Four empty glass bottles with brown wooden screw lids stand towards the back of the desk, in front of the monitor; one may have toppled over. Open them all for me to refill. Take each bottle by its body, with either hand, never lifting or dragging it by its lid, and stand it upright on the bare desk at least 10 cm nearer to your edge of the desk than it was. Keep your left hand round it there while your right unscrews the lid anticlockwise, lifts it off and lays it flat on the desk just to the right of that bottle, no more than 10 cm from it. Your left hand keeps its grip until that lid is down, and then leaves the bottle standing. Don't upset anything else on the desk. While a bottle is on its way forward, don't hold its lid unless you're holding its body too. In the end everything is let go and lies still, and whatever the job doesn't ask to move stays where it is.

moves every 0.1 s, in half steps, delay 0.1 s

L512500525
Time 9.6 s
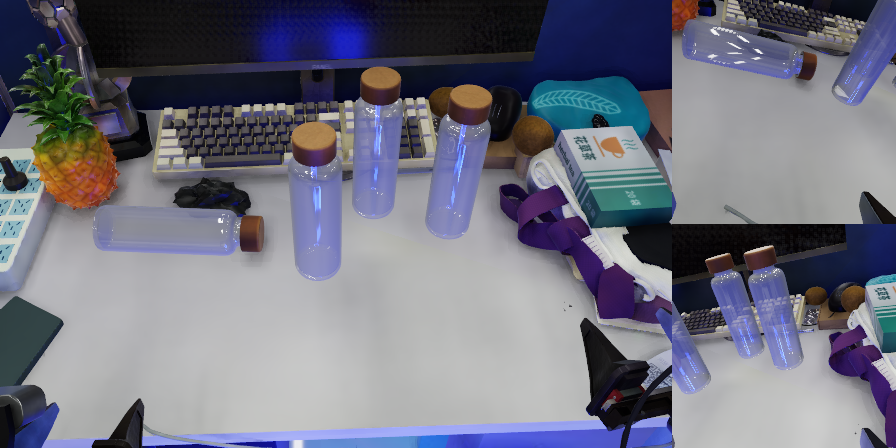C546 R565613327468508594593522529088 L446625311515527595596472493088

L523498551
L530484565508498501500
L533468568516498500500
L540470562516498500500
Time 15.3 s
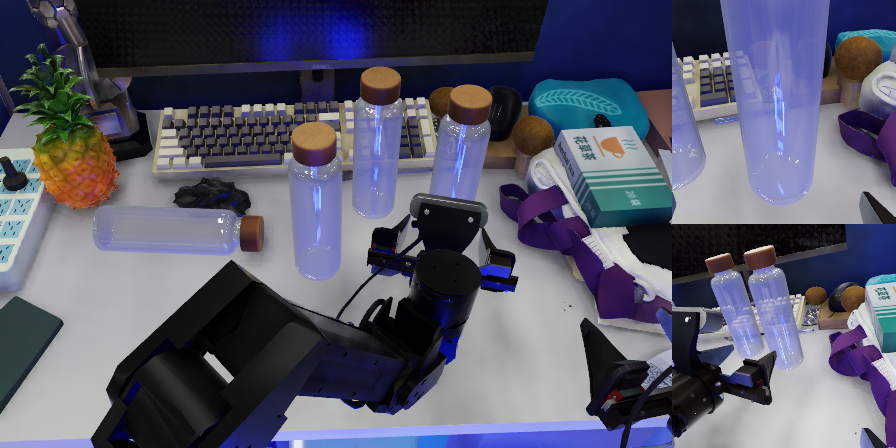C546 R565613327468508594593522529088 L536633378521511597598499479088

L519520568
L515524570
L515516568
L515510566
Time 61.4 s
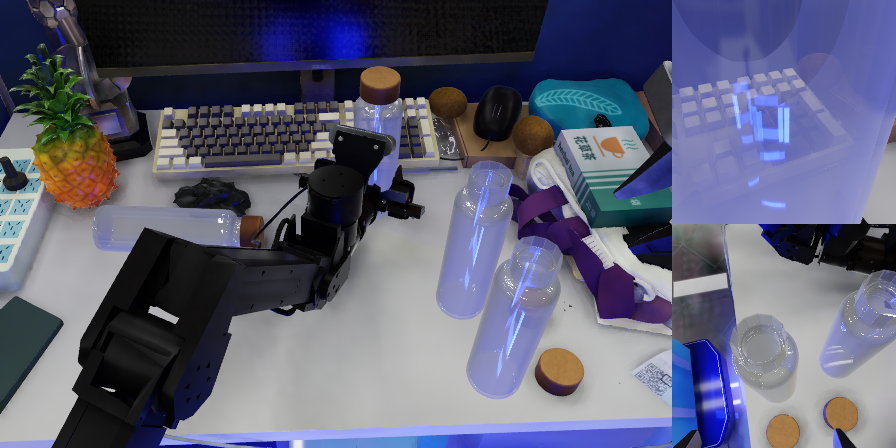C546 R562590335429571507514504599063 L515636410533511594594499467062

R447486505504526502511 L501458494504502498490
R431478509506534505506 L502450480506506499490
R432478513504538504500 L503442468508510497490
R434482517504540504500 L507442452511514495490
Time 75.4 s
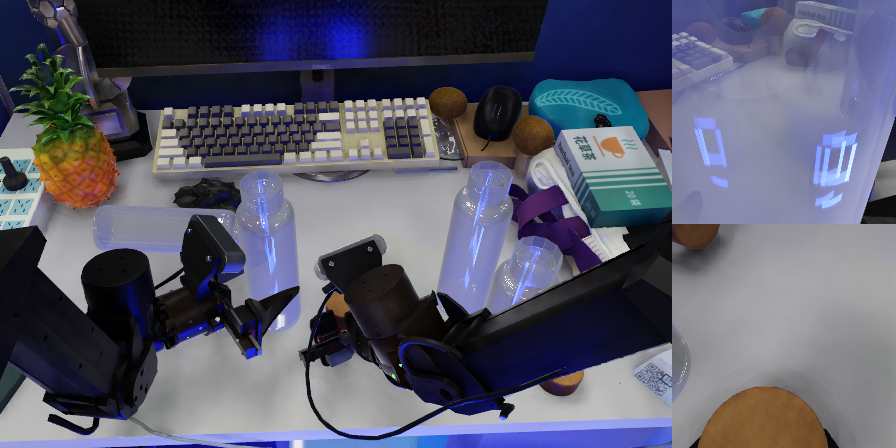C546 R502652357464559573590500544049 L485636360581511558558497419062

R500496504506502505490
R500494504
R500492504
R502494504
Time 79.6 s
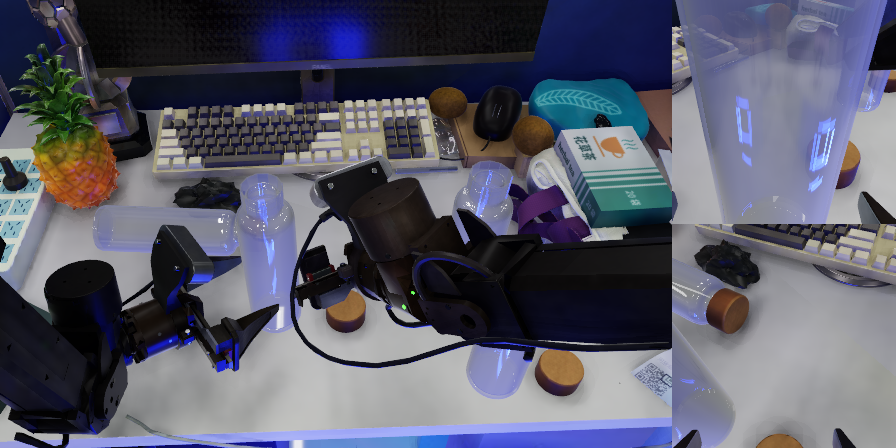C546 R501621358461557573589501547062 L475635354580512559560494420086

R502426496500496498500 L450484479503506512500
R502426498500494500500 L452490495500508524500
R502428498 L457496508499510532500
R502428498498496500500 L458498518498512538500
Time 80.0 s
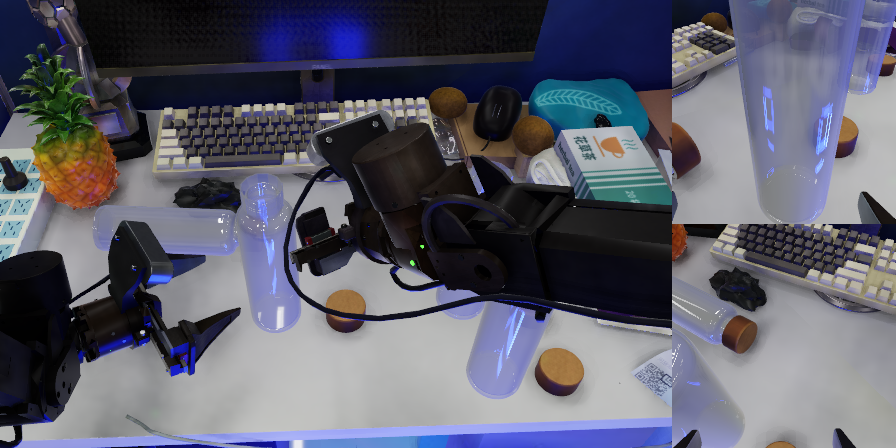C546 R501608358460557572587501549062 L465631354580521556557503418086

R502426496498496500500 L460502520496512542500
R502426496500496498500 L460502520496512544500
R502426496500496498500 L458502520496512544500
R502454496 L458502522496512544500
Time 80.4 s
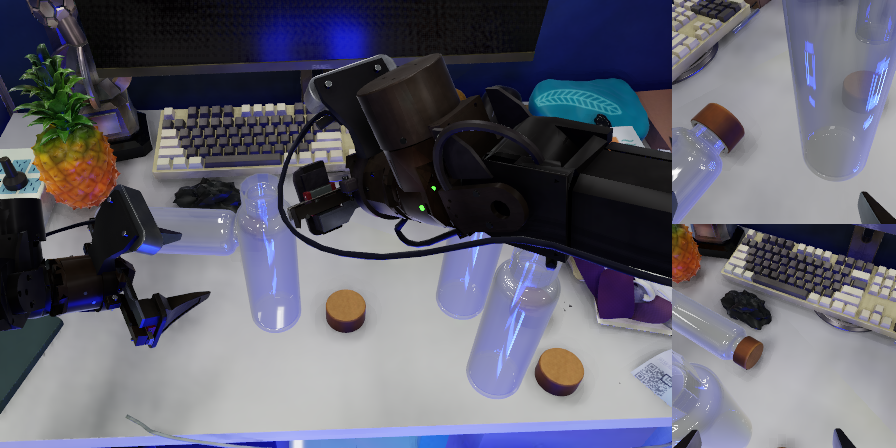C546 R500594358458557571586500550062 L457630359576542551549516414086

R502482496 L458504522494512544500
R504500496 L456506522494510544500
L454504521494510544500
L458502522494510544500
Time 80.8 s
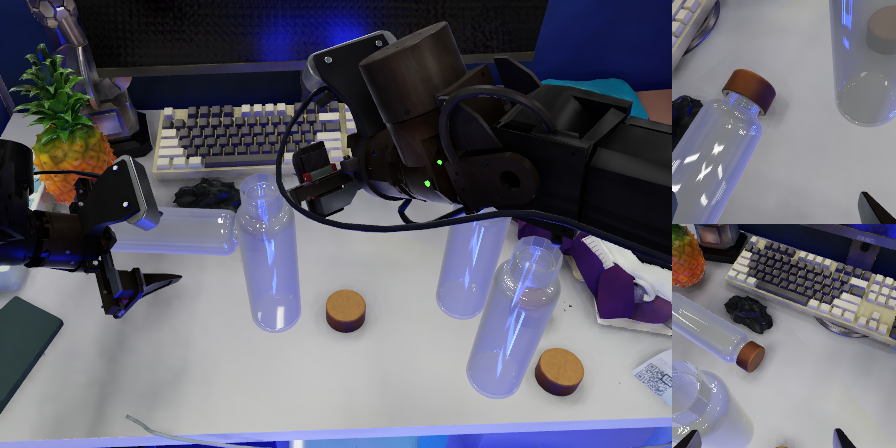C546 R500592358458557570586500551062 L449629365564562545538526411086

L460502520494512544500
L466500519494510544495
L474500517494508542495
L486498517496508542500
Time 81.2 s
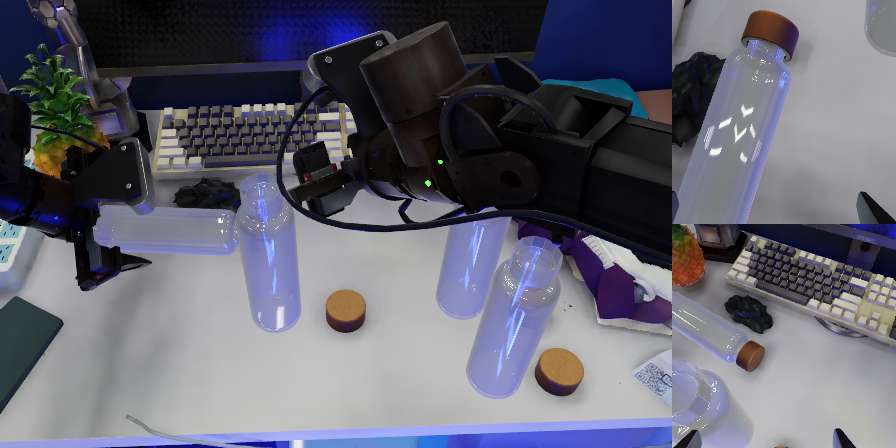C546 R500592358458557570586500551062 L442628371548578541525532409082

L490498515496506544500
L497498514496504544500
L501498514496504544500
L503498512496502542500
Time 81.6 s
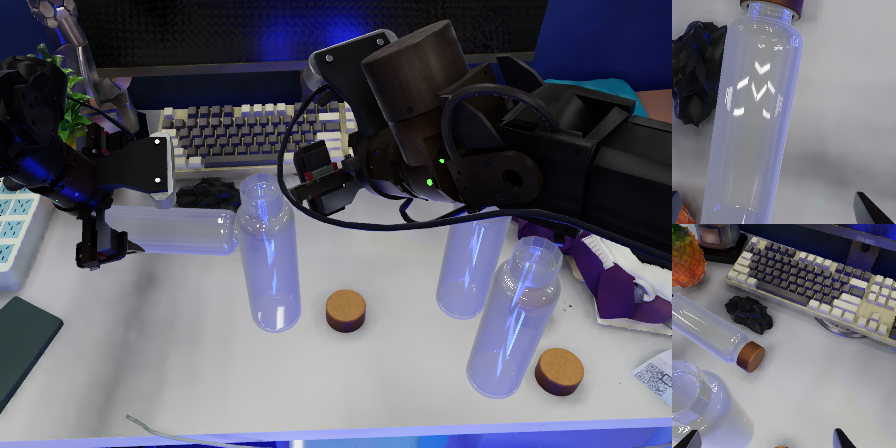C546 R501592358458557570586500551062 L441627374526589538512536408082

L503500510494502536500
L501500508495500530500
L499498506497500528500
L501496508497500530500
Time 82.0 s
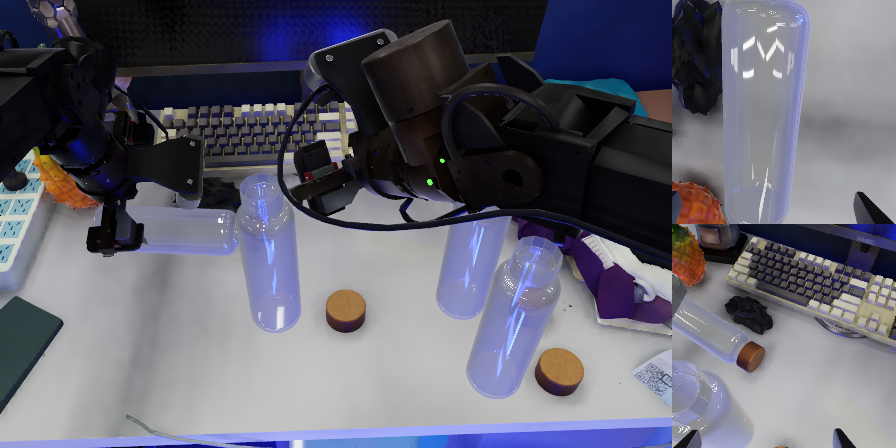C546 R501592358458557570586500551062 L442627377508593537504536407082

L503496510497502530500
L500500504496502520500
L496502498497500510500
L496500496
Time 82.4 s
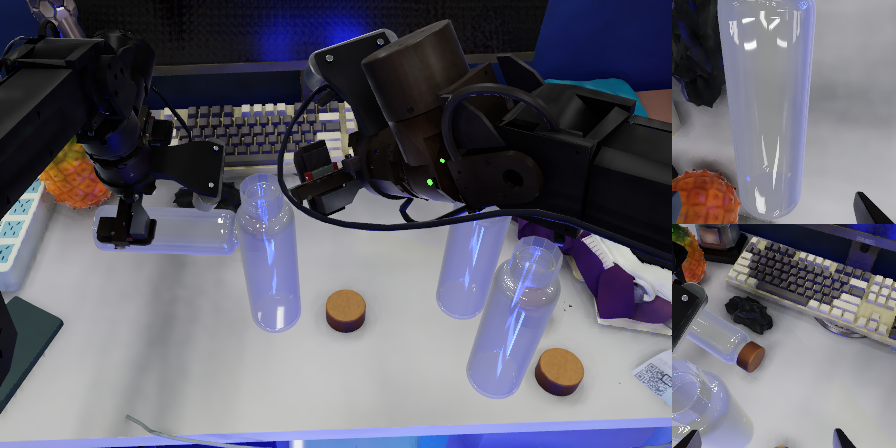C546 R501592358458557570586500551062 L443626378497593536498535407082

L496500498
hold
hold
hold
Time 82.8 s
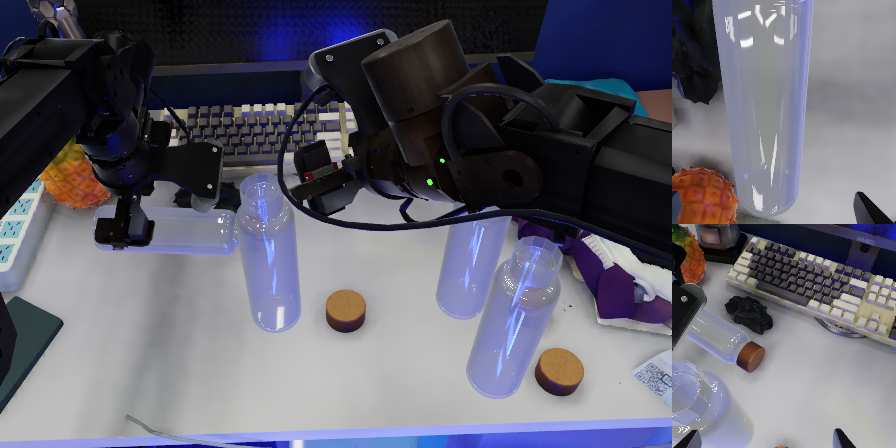C546 R501592358458557570586500551062 L442626378497594535499535406082

hold
hold
L497520510
L496540522500502500500
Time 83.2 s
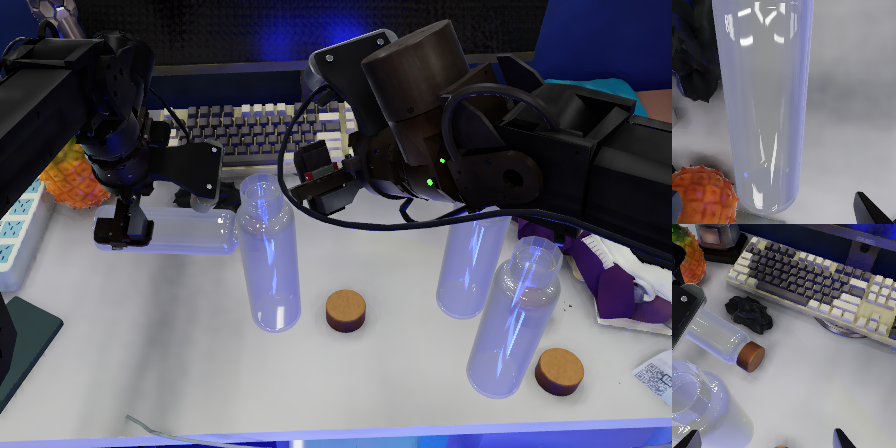C546 R501592358458557570586500551062 L442627378496593535499535406082

L495556532
L495560532
L497552530502502498500
L499542526
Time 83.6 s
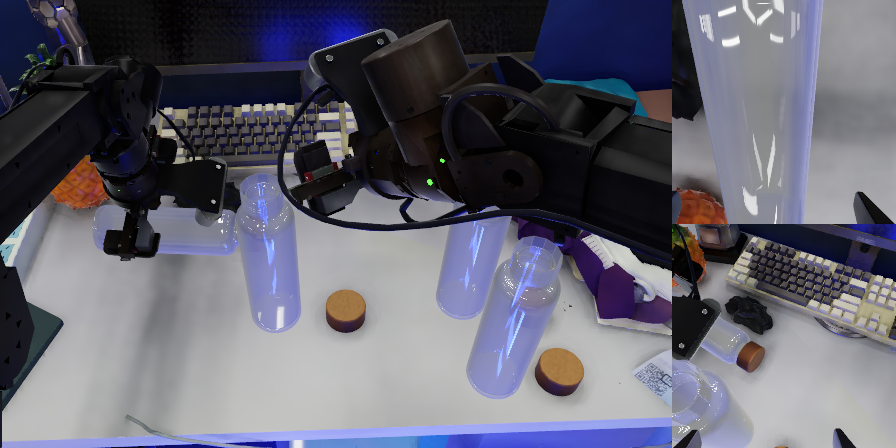C546 R501592358458557570586500551062 L441638382496594534498534406082

L500534522
L502532516
L503528512
L503522512
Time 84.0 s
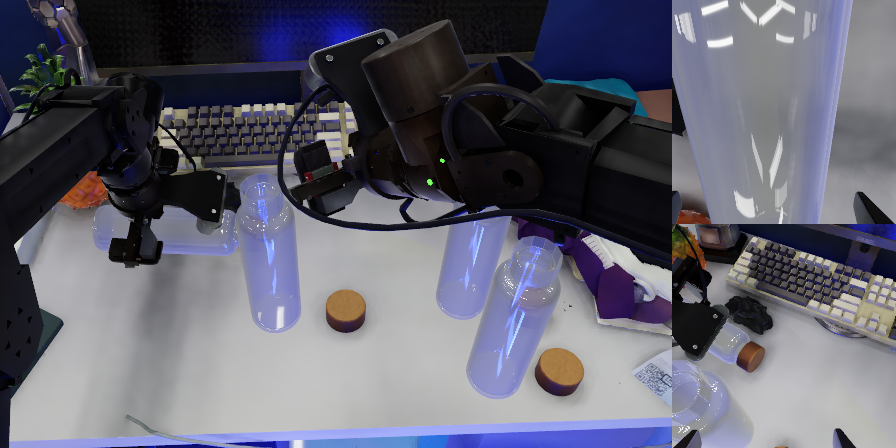C546 R501592358458557570586500551062 L440643385496594535497535406082

L503518510
L503518510
L503516510
L501514508
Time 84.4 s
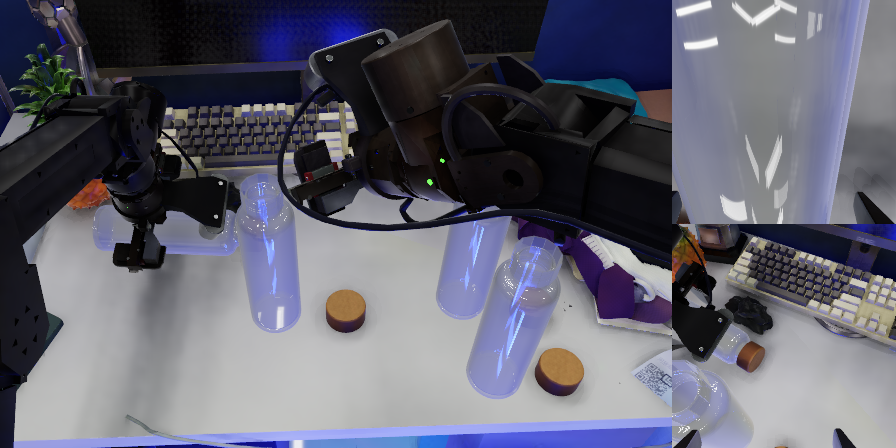C546 R501592358458557570586500551062 L440647386496594535497535406082

L501510508500502498460
L503508508500502498460
L504506504500502498460
L504506500500500498460
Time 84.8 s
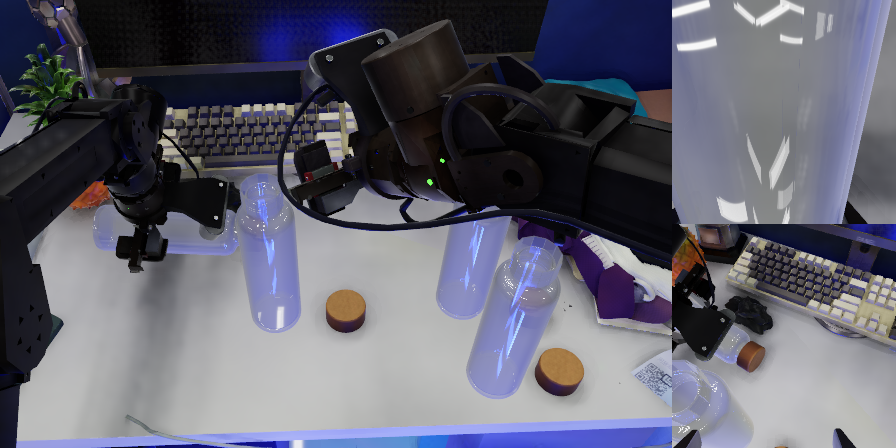C546 R501592358458557570586500551062 L440647387496593536497535407062

L504506500498500498460
L504506500498502498460
L504506500
L504506500
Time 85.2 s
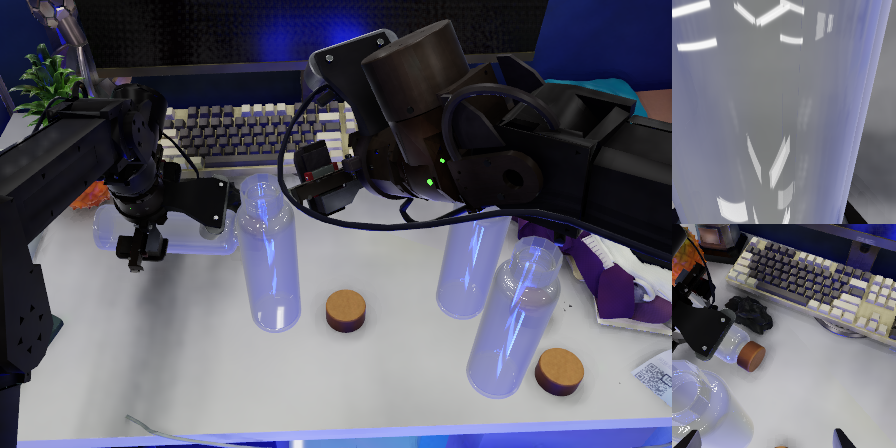C546 R501592358458557570586500551062 L440647387496593536497535407062

L504506498
L504506498
L504506500
L504506500
L504506498
L504506498
L504506498
L504506500
L504506500
L504506498
L502506498
L504506498
L504506498
L504506500
L504506500
L504506498
L504506498
L502504500
L504506500
R493494489500502500511 L504478496
R488488477498504500511 L502452496500500496490
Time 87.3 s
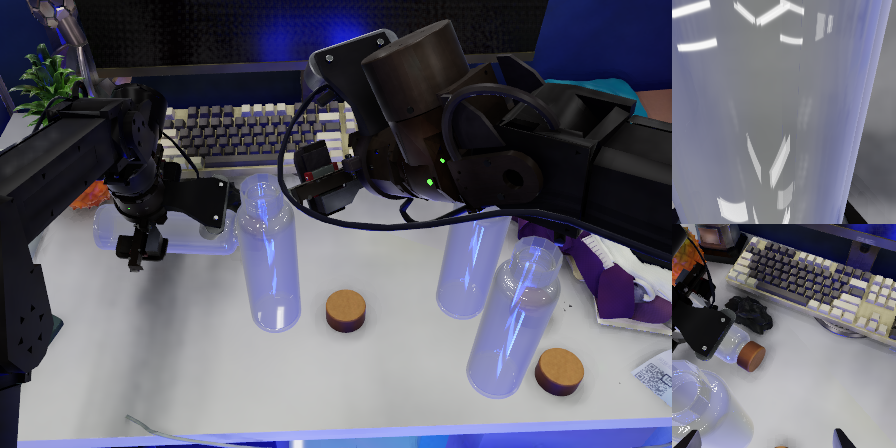C546 R501592358458557570586500551067 L440647387496594535497534406062

R487484471498508500506 L501438488501498486490
R487482471498510500500 L501430488506498479490
R491484473498510500500 L500434480507496467490
R489486473498510500500 L497446472508494461490
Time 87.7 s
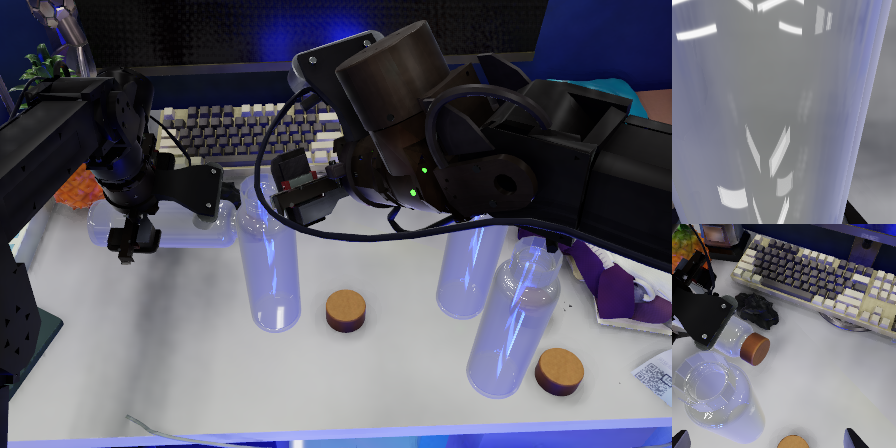C546 R497588352461558571588500548073 L440639383507594533500534406062

R489490473498510500500 L499456466507494454490
R487490473498512500500 L503454468509496453490
R489494473498512498500 L507450471511496451490
R489496473496512498500 L509450471511498451490
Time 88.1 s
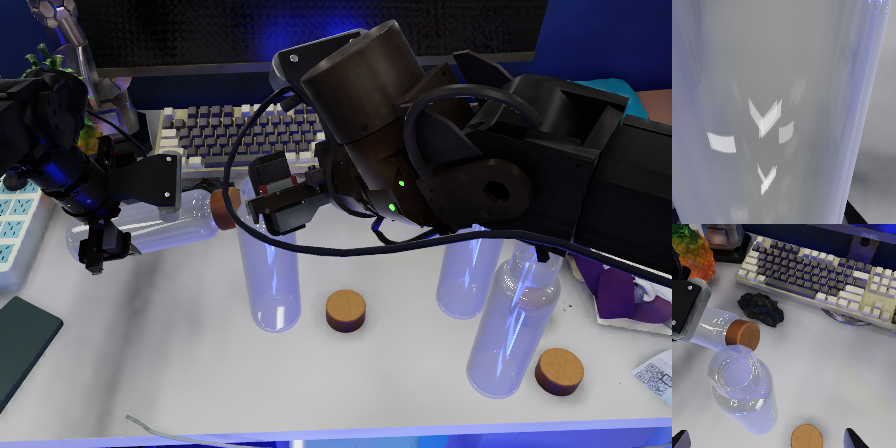C546 R495585346464559573590500544073 L438634374529589534514531406062

R489498473496510498500 L515450467511498451490
R489500473498510498500 L520450466511498449490
R489500471498512498500 L526448462513496449490
R487500471498512498500 L532448461513496449490
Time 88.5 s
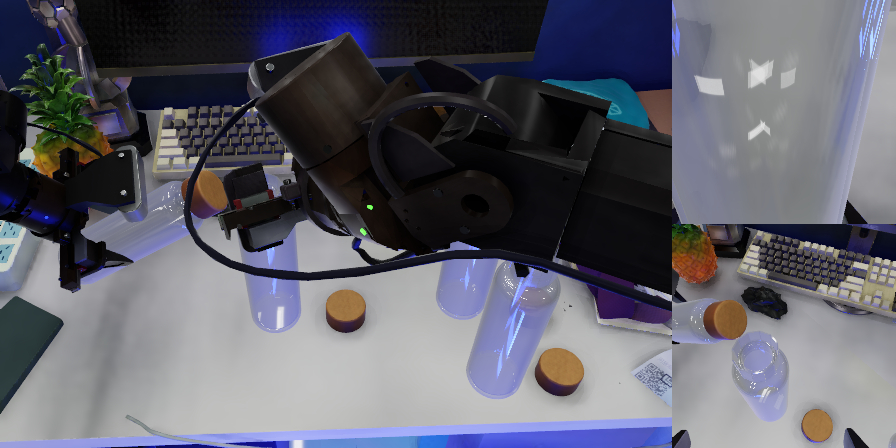C546 R492584340468560573592500540073 L438629366550578538527528408062

R489500471498512498500 L538448458513498449490
R489502473498512498500 L545448456513498447490
R489502473498512498500 L551448455515498447490
R489504471498512496500 L553448455515498449490
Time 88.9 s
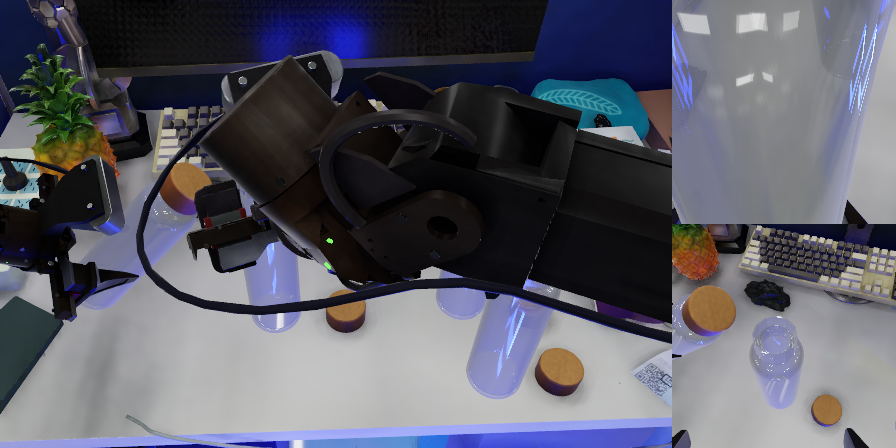C546 R489583334471561574593501536073 L444625356566561544538523410062

R489504471498512496500 L557450457515498449490
R489506471498512496500 L559454458513498451490
R491506471498512498500 L562460462513498453490
R491504471498512498500 L566462466513500455490
